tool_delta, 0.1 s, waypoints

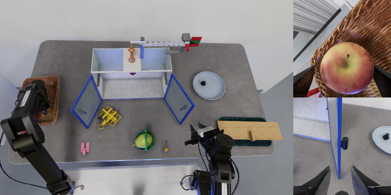R 257 801 235, -25 51 82, 96 0 29, 30. L -556 937 320, -61 76 -20, 43 54 73, 83. Camera 1002, 4 91 42, 100 -5 0

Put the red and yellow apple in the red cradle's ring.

R500499500499500500501 L500501504500500501501
